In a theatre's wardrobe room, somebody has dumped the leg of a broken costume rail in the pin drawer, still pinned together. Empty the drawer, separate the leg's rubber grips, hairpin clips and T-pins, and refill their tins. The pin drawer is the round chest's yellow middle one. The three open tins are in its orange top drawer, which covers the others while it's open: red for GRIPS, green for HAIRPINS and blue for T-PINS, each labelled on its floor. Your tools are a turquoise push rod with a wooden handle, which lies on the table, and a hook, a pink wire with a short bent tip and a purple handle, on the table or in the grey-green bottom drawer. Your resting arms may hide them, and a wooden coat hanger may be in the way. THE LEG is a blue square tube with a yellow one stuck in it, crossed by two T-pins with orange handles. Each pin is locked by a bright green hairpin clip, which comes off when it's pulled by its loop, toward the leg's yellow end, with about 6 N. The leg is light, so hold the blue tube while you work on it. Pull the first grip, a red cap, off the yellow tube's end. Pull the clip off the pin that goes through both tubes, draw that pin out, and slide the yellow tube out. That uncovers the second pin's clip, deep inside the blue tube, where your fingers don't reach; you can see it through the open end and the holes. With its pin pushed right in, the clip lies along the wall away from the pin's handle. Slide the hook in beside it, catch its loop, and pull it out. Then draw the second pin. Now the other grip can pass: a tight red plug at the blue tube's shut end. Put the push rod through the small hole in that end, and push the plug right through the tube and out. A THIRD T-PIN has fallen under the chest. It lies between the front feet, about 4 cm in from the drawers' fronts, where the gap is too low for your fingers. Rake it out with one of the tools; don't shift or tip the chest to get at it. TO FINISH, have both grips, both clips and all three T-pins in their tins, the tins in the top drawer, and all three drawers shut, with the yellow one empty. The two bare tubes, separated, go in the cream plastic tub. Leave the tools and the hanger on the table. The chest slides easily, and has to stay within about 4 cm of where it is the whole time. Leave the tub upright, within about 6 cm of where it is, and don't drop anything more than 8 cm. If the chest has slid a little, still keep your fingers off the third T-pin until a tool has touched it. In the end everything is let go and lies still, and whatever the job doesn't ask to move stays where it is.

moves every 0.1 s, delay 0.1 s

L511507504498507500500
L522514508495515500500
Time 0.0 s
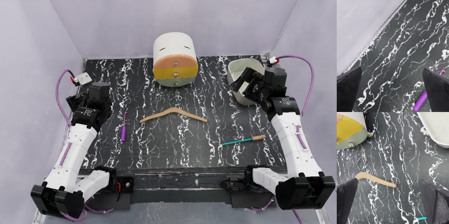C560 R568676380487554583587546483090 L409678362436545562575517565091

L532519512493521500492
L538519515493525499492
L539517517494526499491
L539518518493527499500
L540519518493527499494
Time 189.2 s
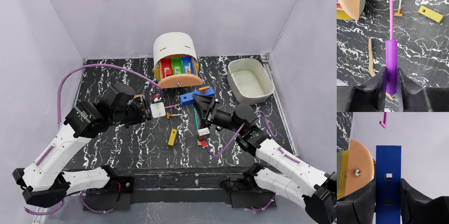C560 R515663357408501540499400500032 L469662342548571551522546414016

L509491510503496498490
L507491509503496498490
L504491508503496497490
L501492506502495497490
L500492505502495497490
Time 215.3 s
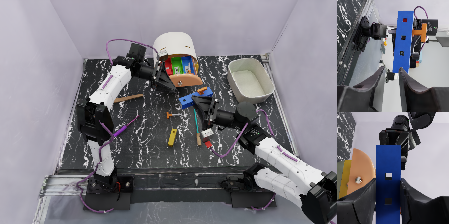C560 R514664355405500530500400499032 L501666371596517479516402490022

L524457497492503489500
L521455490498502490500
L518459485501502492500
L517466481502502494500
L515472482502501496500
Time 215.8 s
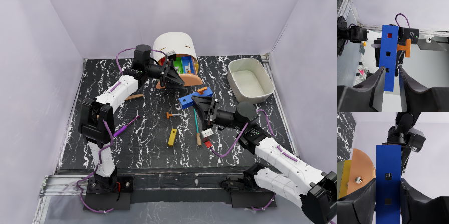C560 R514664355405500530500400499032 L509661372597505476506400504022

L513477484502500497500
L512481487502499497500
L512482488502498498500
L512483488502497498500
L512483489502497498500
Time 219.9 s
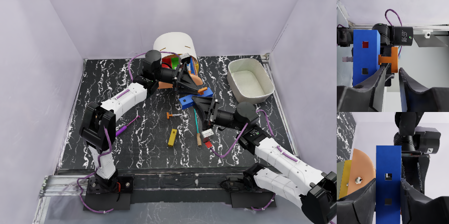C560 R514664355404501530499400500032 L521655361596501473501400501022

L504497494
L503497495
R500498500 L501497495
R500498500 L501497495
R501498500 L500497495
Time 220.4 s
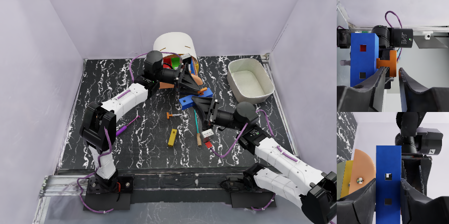C560 R514665355404501529499400500032 L523655361597501474501400501022

R501498501 L500497495
R500498500 L500497495
R500498500 L500497495
R500497500 L500497495
R500497500 L499497496
R500498500 L499498497
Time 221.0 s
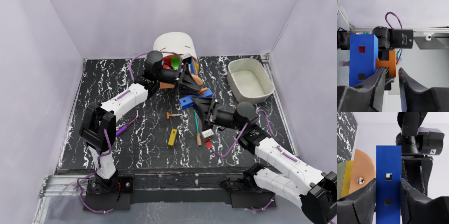C560 R514665355404501529499400501032 L523655361597501475501400499021

R500498500 L499499498
R501498501
R501498501
R501498501
R501498501
R501498501
R501498501
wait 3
L500500500499500500479
L499500500499500500479
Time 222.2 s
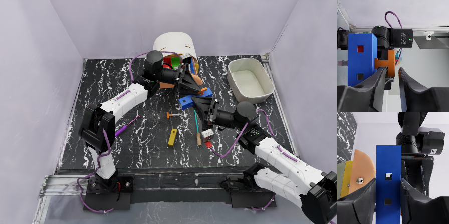C560 R514664355404501529499400500032 L523654360597501475501400499017

L499499500500500499487
L500500501500500500491
L500500501500500500491
L500500501499500500491
R500502500499500500490 L499495500
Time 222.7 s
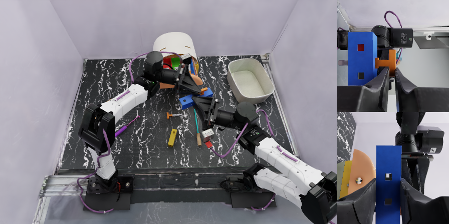C560 R514664355404500529500400500032 L523654360597501475500400499010

R499504500 L499491500
R499505500498500499490 L499487499500500499491
R500507500497500499490 L499482499
R500509500497501498490 L498478498
R499511500496500498490 L498474497502500499492
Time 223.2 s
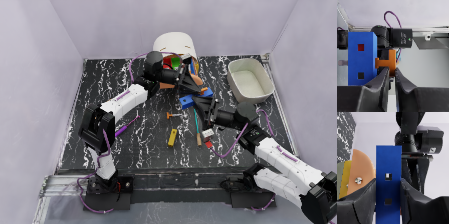C560 R514664355404500529500400500032 L523654360597501475501400500010

R499510500496500498490 L498467497
R499510500496500498490 L498463497503500498492
R499512500495500497490 L498461497503500498492
R499516500493500496490 L497466497503500498491
R498519500492500496490 L496466498503500498491
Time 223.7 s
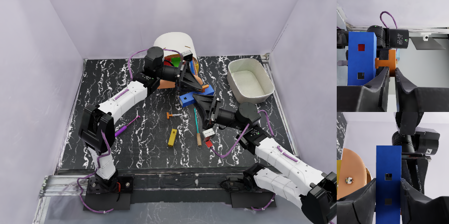C560 R514659355405495530503400494032 L524649360597502474502400501010

R498524500491500495490 L496467499503500497491
R498525501491500495490 L495467499503499497491
R498527502490500494490 L496467498503499497491
R498529502489500494490 L496466499503499497491
R497530502489499493490 L496465499503499497491
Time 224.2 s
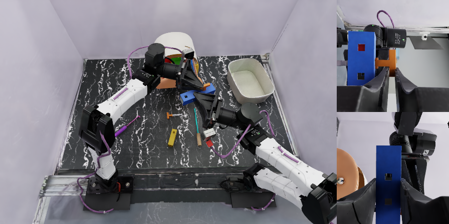C560 R515656354405491530506401490032 L524646359596502474503400502010

R497533502488499493490 L495467499503499497491
R496537503486500492490 L495470500503499497491
R496540503485500492490 L495474501503499497491
R496541503485500491490 L494475502503499496491
R497541504485500491490 L494475502503499496491
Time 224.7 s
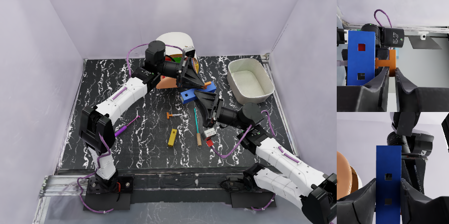C560 R515653354405488529508401486032 L525643359596503473504400502010

R497542504485500491490 L494476502503499496491
R497542504484500491490 L495477502503499496491
R496545504484500490490 L495480502503499497491
R496549504482500490490 L495485503502499497491
R496552505481500489490 L495488503502498498491
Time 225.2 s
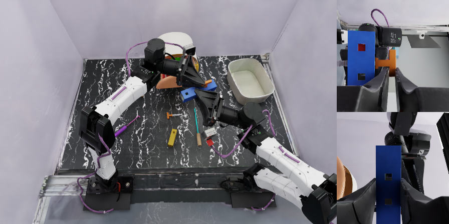C560 R515650354405486529510402483032 L525640358596502473502400501011

R496554505480500489490 L495490504502498498491
R496554505480500489490 L495490504502498498491
R496561505478500488490 L495498503503498497491
R496568505476500486490 L494506503504498497491
R496574505473500485490 L494515502505499496491
R495573505474500485490 L494514502505498496491
R497568504475500487490 L495521501505498497491
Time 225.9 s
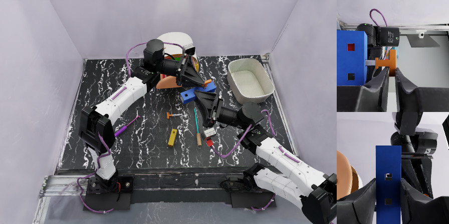C560 R515655354405491530506401489032 L524641358596500473500400500010

R498560503478500489490 L497526500505499497491
R498563503477500488490 L497530499506499497491
R498558502478500489490 L497520499505499498491
R499550501481500491490 L498506498504499498491
R500544499483500492490 L498495497504500499491
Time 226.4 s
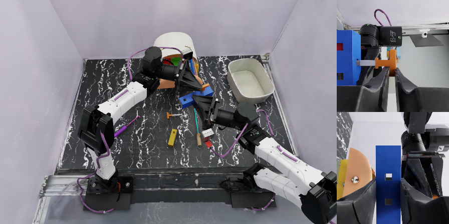C560 R514663355405499530500400497032 L523647359596499474498400498010

R499544499483500492490 L498489497504500499491
R499534499486500494490 L499483498503499500491
R500526499489500496490 L499478499502499500491
R500510499495500499490 L500482500498499503491
R499493498501499502490 L502488503495499505491
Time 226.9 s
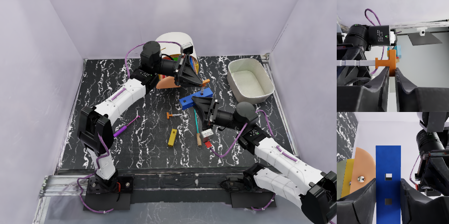C560 R514665355405502531498400500032 L523638358596497473496400495010

R499494497 L503500505494498505491
R499495497 L504511507494498505491
R499499497 L505521508494498505491
R499501497 L505522508495498505491
R498502497 L505520508497498504491
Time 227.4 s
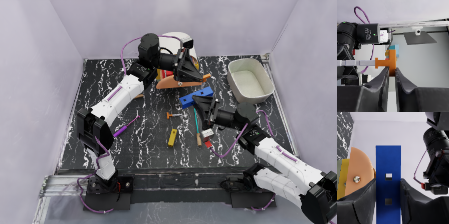C560 R514664355405499531500400498032 L522632357596498472497400497010

R498502497 L505520508497498503491
R499502497 L505518508499498503491
R499502498 L505517507
R500502499 L504515507
R499503499 L504512506
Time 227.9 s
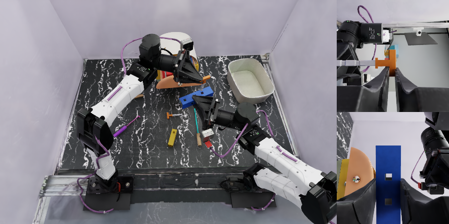C560 R514663355405499531501400498032 L522634357596500472499400498010

R499503499 L504509506
R499502499 L503505504
L501501502
hold
L500497499
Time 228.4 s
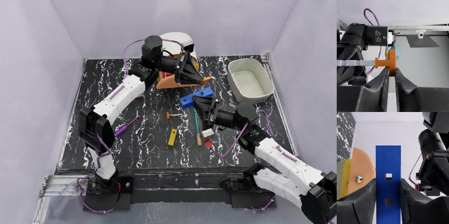C560 R514664355405500531500400500032 L523637359596501473501400500010

L499497498
L499497499
L499498498
L499498499
L499498499
L499497499
L499497499
L499497499
L500497498
L499497499
L497497511508499498491
L494496522516499498491
L492498533524498497491
L491504540527498497491
L492517538526499499491
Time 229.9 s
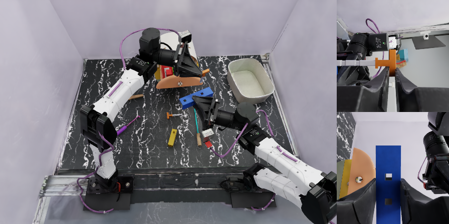C560 R514664355405500530500400500032 L522634366597502477498401483010

L493524535525500500491
L494527533525501500491
L494528532526502500491
L494528532527502499491
L494531532527502499491
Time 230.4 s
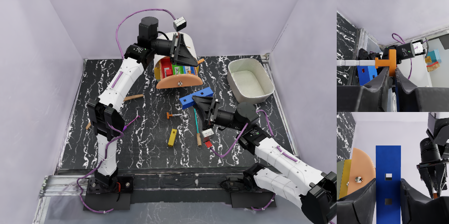C560 R514664355405500530500400500032 L520639381598507483498412452010

L493534531527502498491
L494534531527502498491
L494534532528502497491
L495532534529502497491
L495532535529501496491
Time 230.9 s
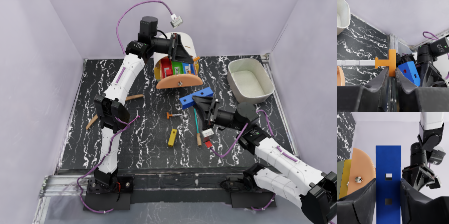C560 R514664355405500530500400500032 L517650394599510488498432427010

L495531536530501496491
L496534534527501496491
L497537535526501496491
L499541527519501497491
L500543518512502498491
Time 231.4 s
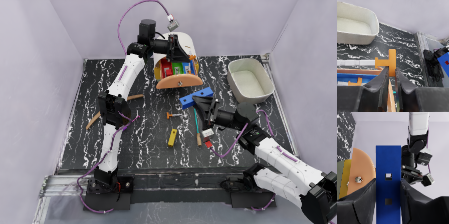C560 R514664355405500530500400500032 L515661406599510492497457410010

L500534510507502499491
L500523506506502499491
L500516505506502498491
L499518504504502498491
L499516503503502499491
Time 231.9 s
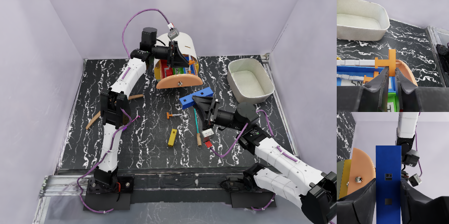C560 R514664355405500530500400500032 L516673410599511492497462407010

L498511502503502499491
L498508502503502499491
L498511502502502499491
L498514501
L498516501
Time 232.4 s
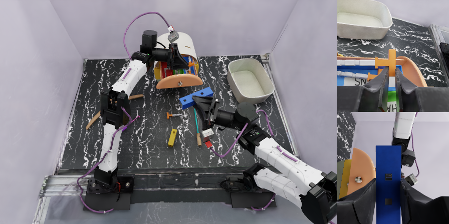C560 R514664355405500530500400500032 L516676411599510493497464407010

L499515501
L499511501
L499509500
L498509500
L498509500
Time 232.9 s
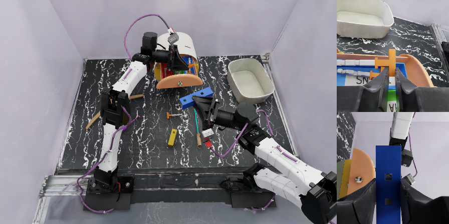C560 R514664355405500530500400500032 L516679411599510493497465407010

L498507499
L498507499
L499507499
L499507499
L500505499
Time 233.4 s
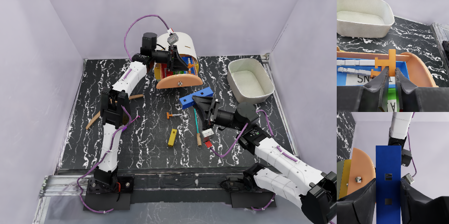C560 R514664355405500530500400500032 L515680411599510493497465406010

L500504499
hold
hold
L500498499
hold
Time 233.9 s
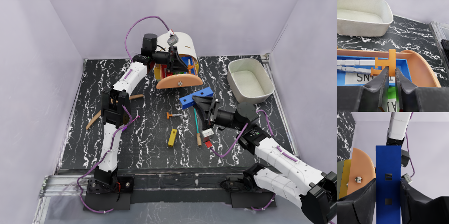C560 R514664355405500530500400500032 L515681411599510491495465407010

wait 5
L500499500500500500514
L500498500500500500512
L500499500500500500511
hold
hold
hold
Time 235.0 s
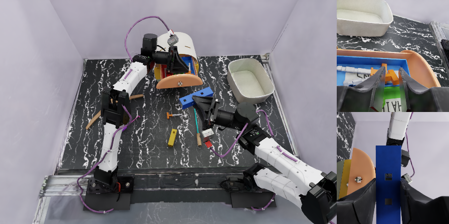C560 R514664355405500530500400500032 L515681411599510491495465407021

L500488500
L500477500
L500468499
L500466499
R499499504493501504490 L498473495
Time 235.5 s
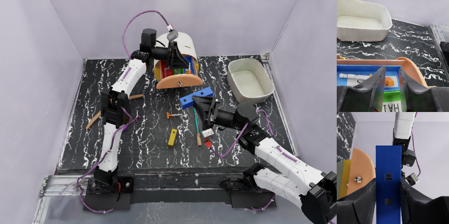C560 R514664355405500530500400500032 L515673411599509491494468405021

R498499509486502508490 L497479492495500502500
R497498513480503512490 L497482489494500502500
R497496515476503515490 L496480488495500502500
R499493516475504517490 L497486491496500501500
R499491516474505518490 L498490493497500501500
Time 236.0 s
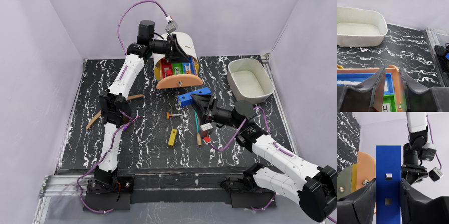C560 R513665358405497531508402516032 L514662409599509491494467406021

R500491514477505516490 L487497487496497503500
R500492513479505515490 L476497479495493506500
R501493513481505513490 L465494471495490508500
R501495510485504510490 L469480476501491506500
R501496510485504510490 L468476475505490506507
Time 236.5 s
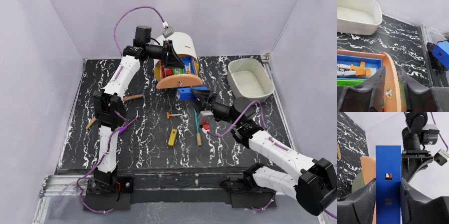C560 R512663363407491537524411538032 L508666403599514493500456410021

R501496510485504510490 L468485475503490507507
R501496512483504511490 L465500472498488509505
R501496510486504509490 L471501480498489508500
R501496510486504510490 L471504479499488509500
R501495510485504510490 L471508476499488510500
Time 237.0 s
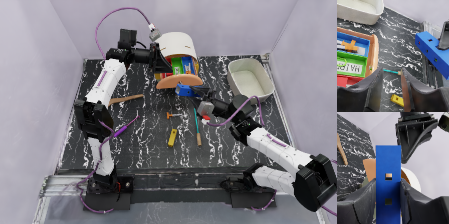C560 R511662366409489540532420551032 L496661393598521504512457411028

R501495512484504511490 L468515471497487512500
R501496510486504509490 L473509478499489510500
R501496509486504509490 L475512479499488510508
R501497510485504510490 L476519478498487511508
R500497512483504511490 L473530474496485513506
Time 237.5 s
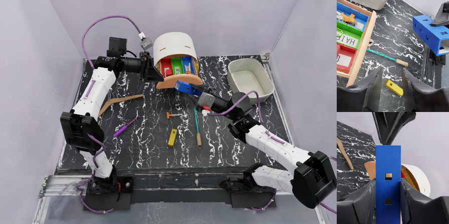C560 R510660368411487544540431561032 L487665384594531514527455415032

R501499511486503509490 L478520482498488510500
R501498510485503509490 L480520482499487511500
R501496511484504510490 L482524481498486512500
R500494512483504511490 L482532477496484513500
R501496514481505512490 L486531476496483514500
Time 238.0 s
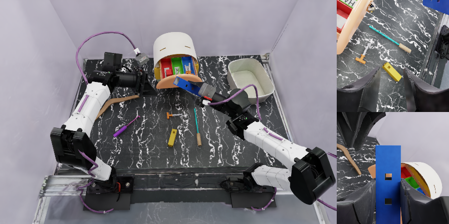C560 R509658371413485548547445569032 L479675373587544523544454422035

R501500515478505512490 L491531477496482514500
R501503514479505511490 L495528481497483513500
R501502514478505511490 L501530481496482513505
R502503515477505512490 L503531483497480513505
R502503514479505510490 L504528487497481512500
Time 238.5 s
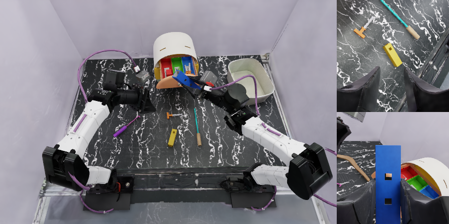C560 R508656375417484553555466576032 L477687361574559532562458434038

R502503515478505511490 L504529487497479512500
R501504515478505511490 L505528489498478513500
R502504514479504511490 L505527489498479512500
R502505514478504511490 L505528487498478512500
R502504514478504511490 L504528489499476512500
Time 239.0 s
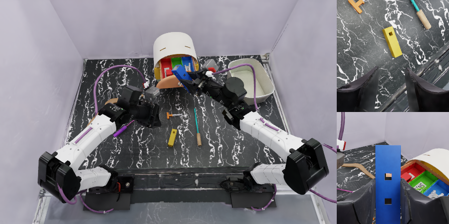C560 R507654379420486558560489579032 L481700351558573536577465447040

R501504513479504510490 L503526490499477511500
R501503515477505512490 L501516497501482507500
R501504516475505513490 L497506507503485504500
R501504519472506514490 L495502511504488502500
R500505519471506515490 L497501509503492501500
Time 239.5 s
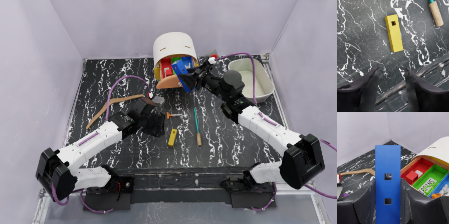C560 R506653384423489563562514578032 L483707345545580541587472460040

R500506519470506516490 L498501507503494501500
R500507518470505516490 L499500507503495500500
R501508519470505516490 L500501505503496500500
R501508519470506516490 L500500504502497500500
R501509518470506516490 L501499502
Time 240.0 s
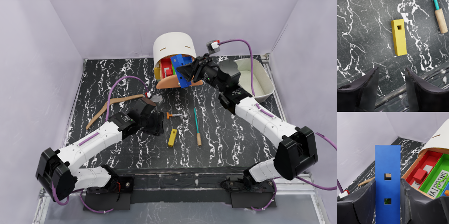C560 R505652391427496568560546566032 L482707347541579545590473465040

R500509518470505516490 L501498501
R501510518470505516490 L501498500
R501511518470505516490
R500512517470505516490
R499512516470505516490
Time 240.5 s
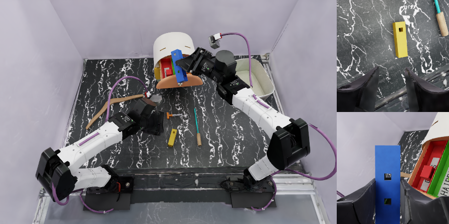C560 R504653398430506572552573545032 L482707347540579546590474466040

R499513516471505516490
R500514516471504516490
R500516515472504516490
R500516513474504515490
R500514510477503513490
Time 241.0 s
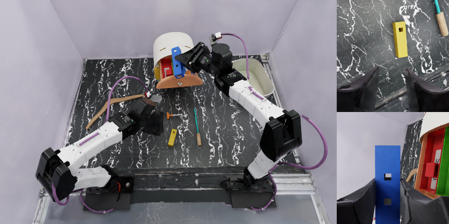C560 R503657406433515573540590517032 L482707347540579546590474466040

R499511507481502511490
R500508506484501509490
R501507505486501508490
R500508505486501508490
R500509505486502508490
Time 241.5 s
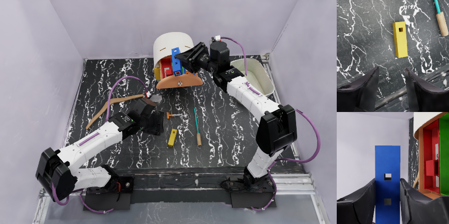C560 R503660409433521571530596499032 L482707347540579546590474466040

R500508503489501506490
R501506501492501504490
R502503499494500502490
R502501499496500502490
R502501499496500501490
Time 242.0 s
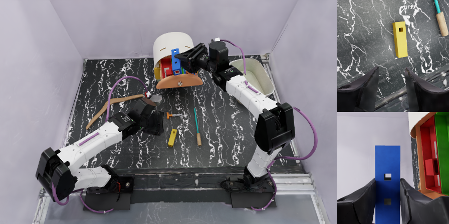C560 R502662411433524570525596491032 L482707347540579546590474466040

R502502499497500501490
R501502499
hold
hold
hold
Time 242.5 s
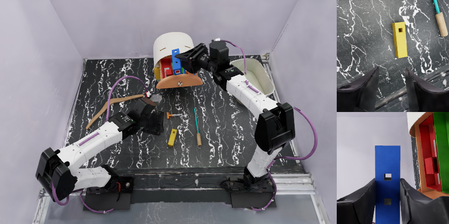C560 R503662410433525570524596489032 L482707348541579546590473466040

hold
hold
R501503501497500500490 L514506500499497503500
R502505503493500501490 L528511500497494505500
R503507504491500501490 L536516500496491507500
R503509505489500501490 L537523502495487509500
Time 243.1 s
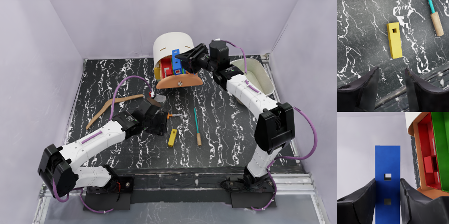C560 R503662411432527569524596486032 L488707346540580545590475464040

R503513504488500501490 L534524504495483510500
R502513502488499501490 L532521506496482509500
R501513502487499501490 L533521506496481509500
R501513502487499501490 L531523504496481510500
R500511502487499501490 L528523503496482511500
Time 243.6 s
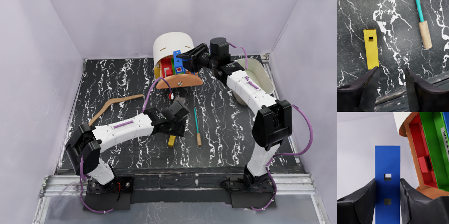C560 R504665413432534565522594474032 L505713347527586544595482476040

R500513501487499500490 L528525501496483511500
R500513501486499500490 L527526501496482512500
R500513500487499499490 L524526501496483513500
R500514500486500499490 L524527500496483513500
R500515500487500499490 L518527498496484514500
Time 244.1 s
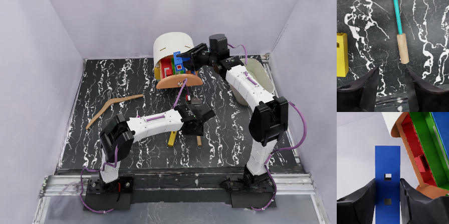C560 R504667415432542560522590462032 L522719348514590542599489491040

R500514500488500499490 L513524498497485513500
R500513499489499499490 L507522497497487513500
R500511498492499499490 L497518497498490512500
R500512499489499499490 L489515498499492510500
R500515501486499499490 L484513498500494509500
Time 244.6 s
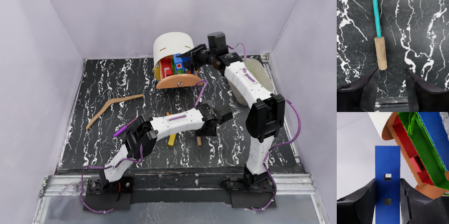C560 R504670415432549555522585452032 L533723348504592539600495502040

R500517503484499500490 L485511499501495508500
R500521501484500499490 L487511500501496507500
R501522498484500499490 L489511501501497506500
R500519497484499499490 L491510501501498505500
R499515497485499499490 L493510500500498505500
